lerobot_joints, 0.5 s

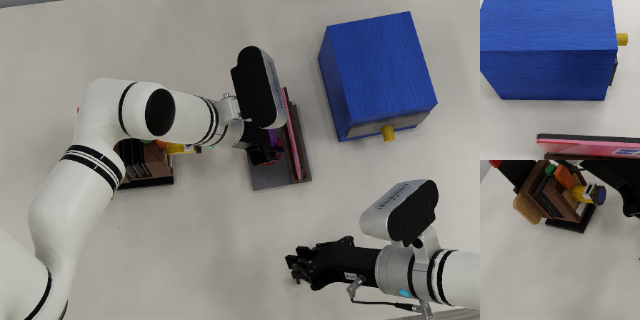R joints -3 92 -121 -120 -123 -55 191, 233 -67 131, 26 63 -73, 46 -74 -48, 16. L joints -70 -116 117 28 -81 -53 65, 420 -60 75, 10 -50 -86, -99 -7 -7, 36. Camera 168 24 921, 26 -4 -97, -14 -99 0
{"right_j1.pos": -2.5, "right_j2.pos": 92.5, "right_j3.pos": -121.3, "right_j4.pos": -119.6, "right_j5.pos": -123.1, "right_j6.pos": -54.7, "right_j7.pos": 190.6, "right_grip.pos": 27, "left_j1.pos": -69.8, "left_j2.pos": -115.5, "left_j3.pos": 116.9, "left_j4.pos": 28.3, "left_j5.pos": -81.0, "left_j6.pos": -53.2, "left_j7.pos": 65.3, "left_grip.pos": 60}

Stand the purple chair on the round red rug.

{"right_j1.pos": -2.5, "right_j2.pos": 92.5, "right_j3.pos": -121.3, "right_j4.pos": -119.6, "right_j5.pos": -123.1, "right_j6.pos": -54.7, "right_j7.pos": 190.6, "right_grip.pos": 26, "left_j1.pos": -71.2, "left_j2.pos": -117.6, "left_j3.pos": 115.3, "left_j4.pos": 22.6, "left_j5.pos": -82.6, "left_j6.pos": -52.0, "left_j7.pos": 69.6, "left_grip.pos": 100}
